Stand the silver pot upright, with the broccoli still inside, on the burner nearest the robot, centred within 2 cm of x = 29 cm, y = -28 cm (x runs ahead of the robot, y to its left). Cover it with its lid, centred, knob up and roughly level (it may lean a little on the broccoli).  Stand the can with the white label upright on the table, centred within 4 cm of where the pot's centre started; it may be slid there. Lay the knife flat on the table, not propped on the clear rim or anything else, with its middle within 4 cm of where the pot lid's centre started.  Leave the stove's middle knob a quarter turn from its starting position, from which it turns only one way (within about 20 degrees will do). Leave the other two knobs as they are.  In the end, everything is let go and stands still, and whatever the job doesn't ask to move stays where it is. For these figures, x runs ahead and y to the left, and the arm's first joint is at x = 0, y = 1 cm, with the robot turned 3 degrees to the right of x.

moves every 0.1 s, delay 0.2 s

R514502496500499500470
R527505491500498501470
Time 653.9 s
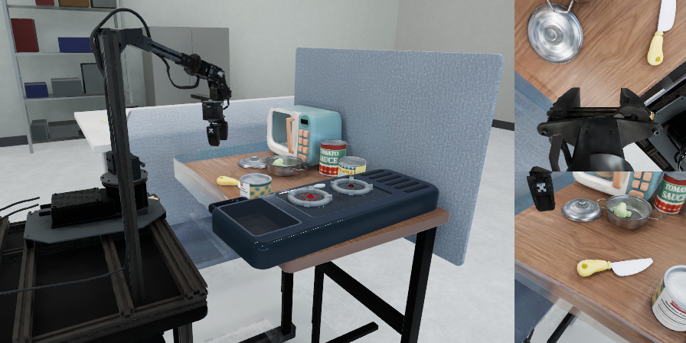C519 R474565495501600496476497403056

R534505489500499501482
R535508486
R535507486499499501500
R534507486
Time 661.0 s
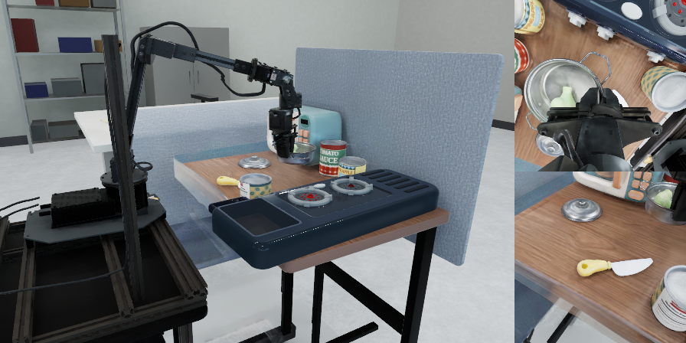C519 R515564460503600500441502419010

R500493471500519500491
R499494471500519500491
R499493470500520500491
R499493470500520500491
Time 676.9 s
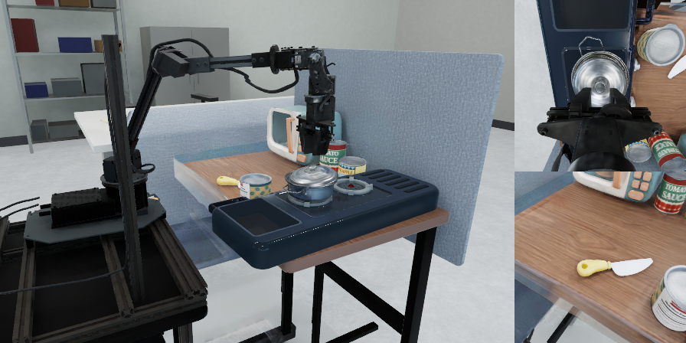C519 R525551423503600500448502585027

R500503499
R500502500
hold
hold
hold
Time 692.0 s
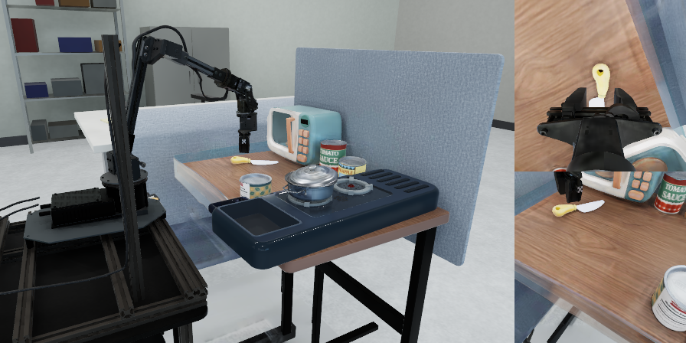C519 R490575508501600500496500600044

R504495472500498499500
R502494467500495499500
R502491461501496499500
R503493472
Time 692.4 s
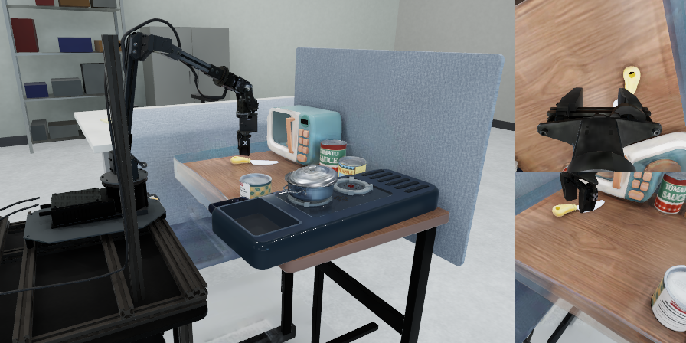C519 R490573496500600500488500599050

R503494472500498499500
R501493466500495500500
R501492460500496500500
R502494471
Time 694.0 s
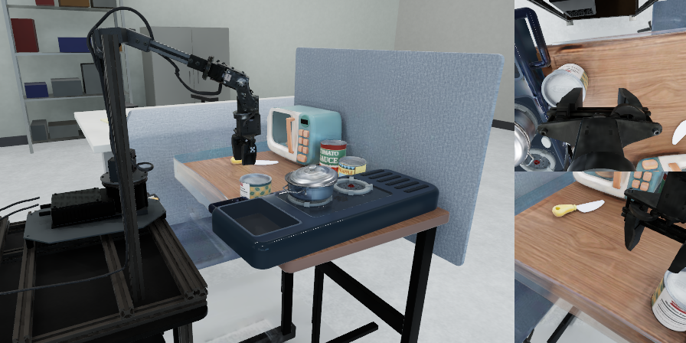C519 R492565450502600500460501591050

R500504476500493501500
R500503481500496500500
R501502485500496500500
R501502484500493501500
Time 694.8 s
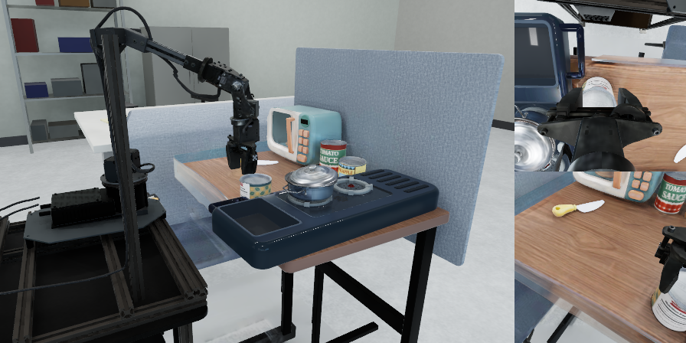C519 R491565437502600500445501584050

R500504493500495501500
R500505492500493501500
R499505492500495500500
R499506494500495500500
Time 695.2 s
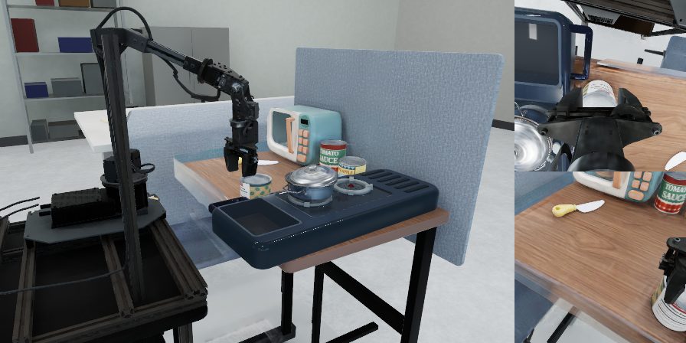C519 R491565435501600500437500578050

R499508494500493500500
R499507495500494500500
R498505496
R498504497
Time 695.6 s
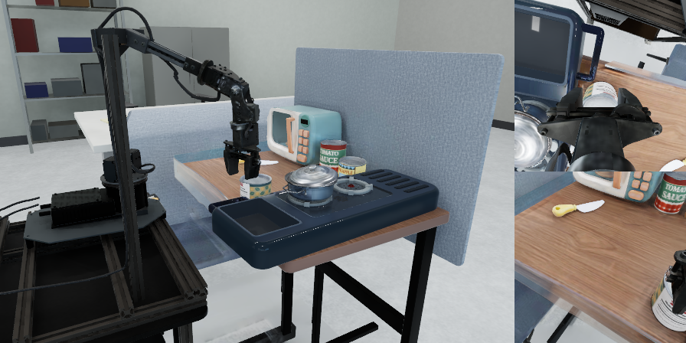C519 R492566433503600499430502571050

R498504498
R498503498
R498504498
R499503499
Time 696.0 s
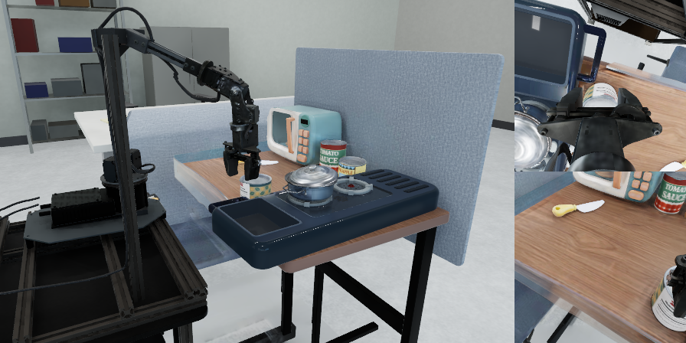C519 R491566432503600499429502570050

R500502499
hold
hold
hold
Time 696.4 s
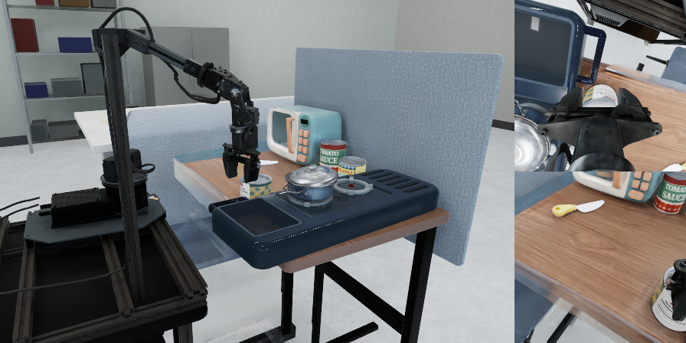C519 R491567432502600500429502571050

R499509500
R499518500
R501518504
R503513507
R507505511500498501500
R508500514500495501500
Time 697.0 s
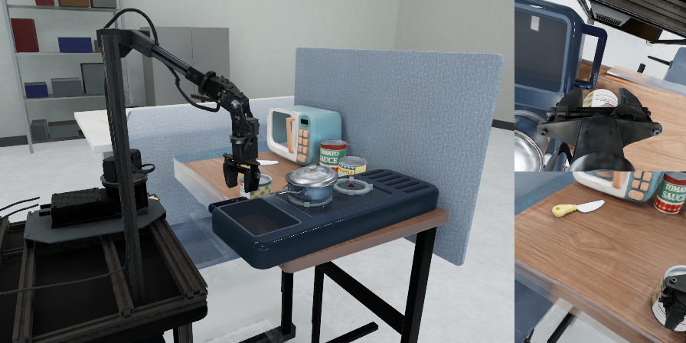C519 R492573432503600499429502571050

R510499520500490500500
R512499523500487500500
R514499529500483500500
R516499533500482499500
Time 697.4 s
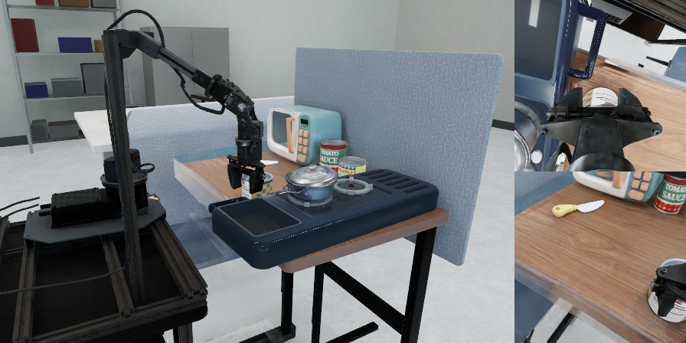C519 R494574437502600500425501566050

R516499536500482500500
R516499537500483500500
R511500527500488500500
R510499528500491500500
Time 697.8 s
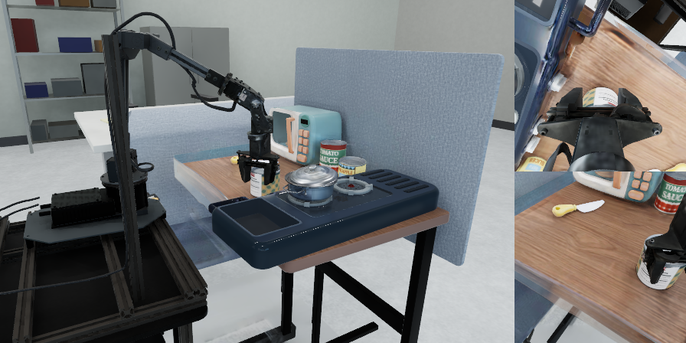C519 R500574448502600500412502547050

R513499532500491500500
R511499527500493500500
R508500528500497501500
R511498533
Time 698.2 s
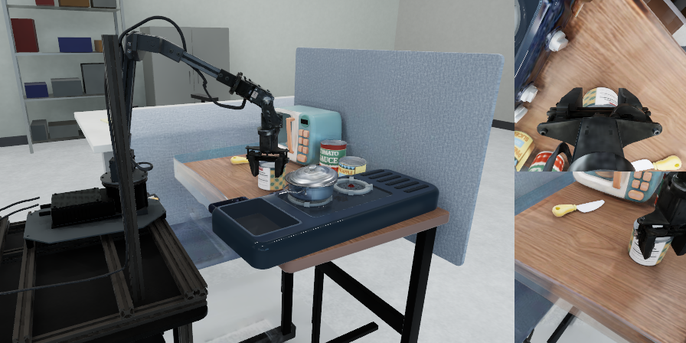C519 R505574458503600500406502535050

R508499527
R508500529
R509499534
R507499528
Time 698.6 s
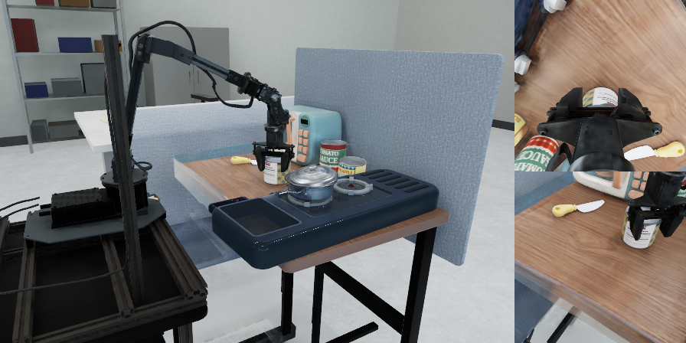C519 R509575468502600500406502534050

R506500526
R507499526
R506499524
R503500520
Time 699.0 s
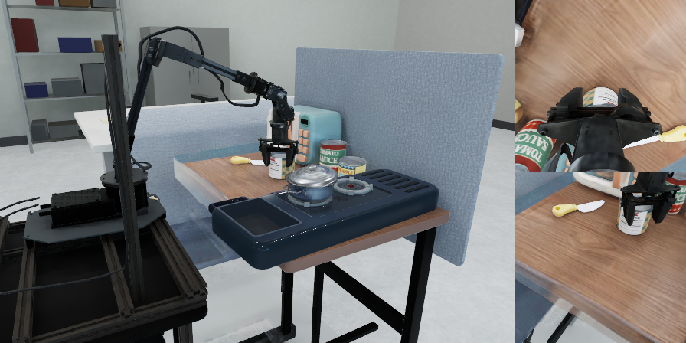C519 R513574477502600500406502534050

R501495506
R499492495
R499479493
R499468496
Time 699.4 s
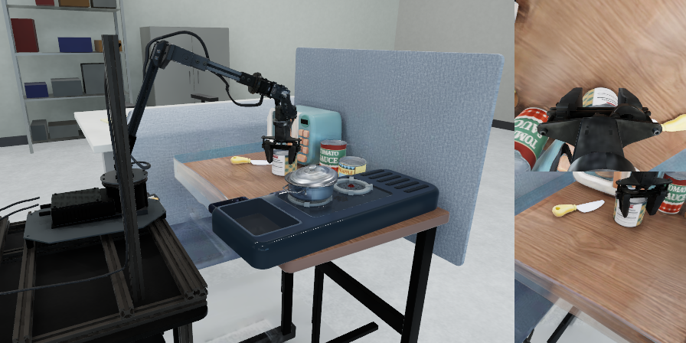C519 R514575482501600500406501533050

R496456495501500498506
R492449495501500497506
R495465497501500497500
R500483500501500497500
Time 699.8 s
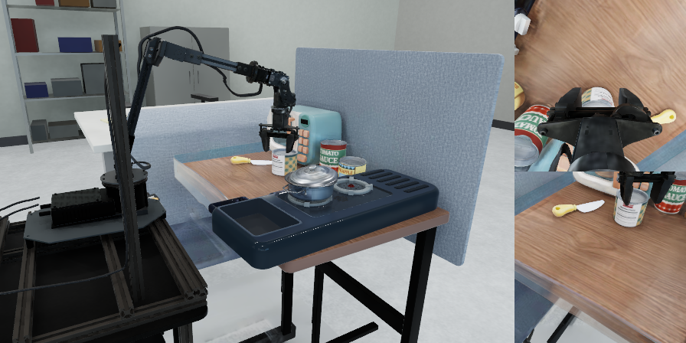C519 R511564480498600499406499533054

R500494501
R500496501
R500496500
R501496500
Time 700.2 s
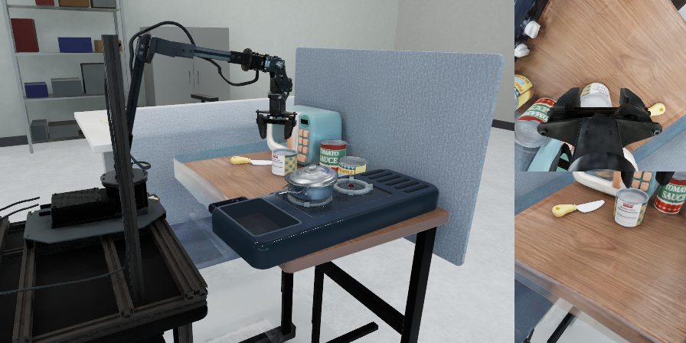C519 R510558480501600500406501533055

R501497500
hold
hold
hold
hold
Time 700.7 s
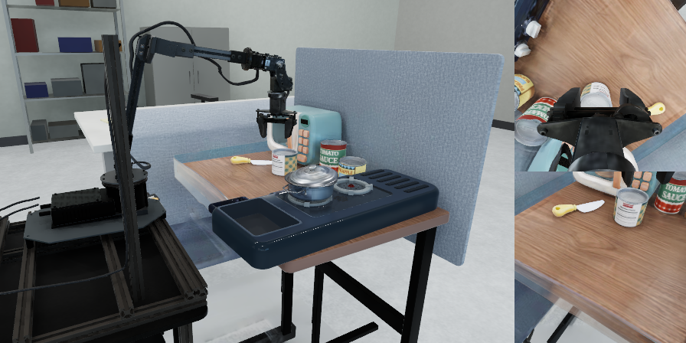C519 R510558480501600500406501533055

hold
hold
hold
hold
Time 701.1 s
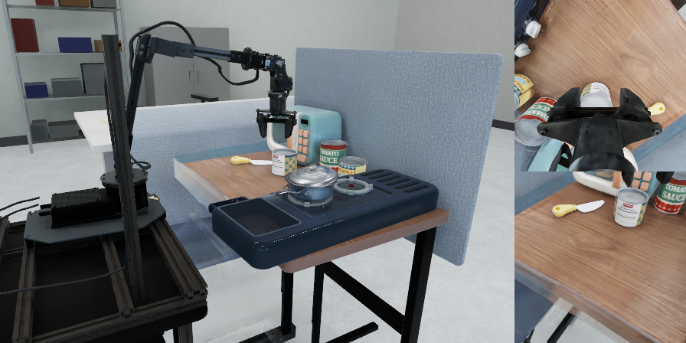C519 R510558480501600500406501533055

hold
hold
hold
hold
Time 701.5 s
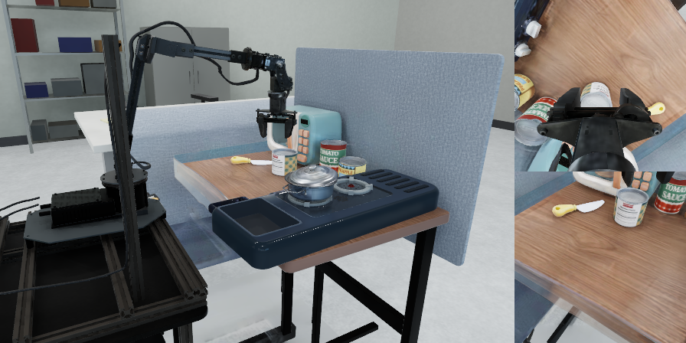C519 R510557480501600500406501533055

hold
hold
hold
hold
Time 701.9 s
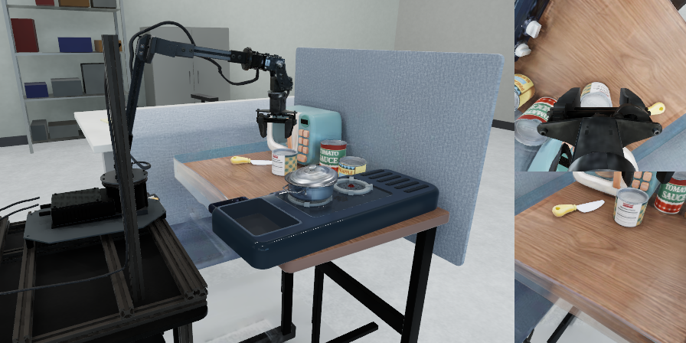C519 R510557480501600500406501533055

done
